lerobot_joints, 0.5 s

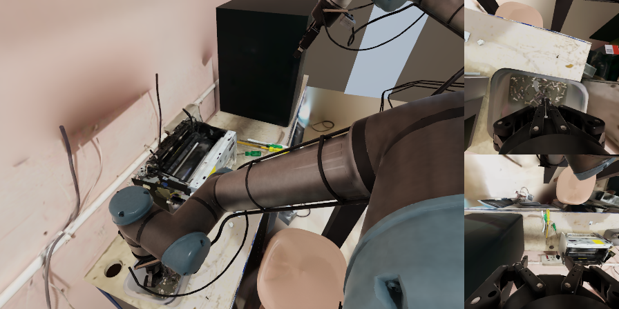R joints 45 -128 111 -94 -71 -42, 365 -356 426, 46 0 -89, -1 100 0, 87. L joints 78 -71 115 -134 -90 -29, 538 326 45, 0 0 -100, -29 96 -1, 5. Camera 267 509 711, 27 -69 -67, -93 -36 0
{"right_j1.pos": 45.5, "right_j2.pos": -127.6, "right_j3.pos": 111.3, "right_j4.pos": -93.7, "right_j5.pos": -70.9, "right_j6.pos": -41.8, "right_grip.pos": 99, "left_j1.pos": 78.1, "left_j2.pos": -71.2, "left_j3.pos": 114.9, "left_j4.pos": -134.1, "left_j5.pos": -90.3, "left_j6.pos": -28.6, "left_grip.pos": 5}

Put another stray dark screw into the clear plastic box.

{"right_j1.pos": 45.5, "right_j2.pos": -127.6, "right_j3.pos": 111.3, "right_j4.pos": -93.7, "right_j5.pos": -70.9, "right_j6.pos": -41.8, "right_grip.pos": 100, "left_j1.pos": 78.4, "left_j2.pos": -69.9, "left_j3.pos": 115.1, "left_j4.pos": -135.4, "left_j5.pos": -90.3, "left_j6.pos": -30.1, "left_grip.pos": 25}
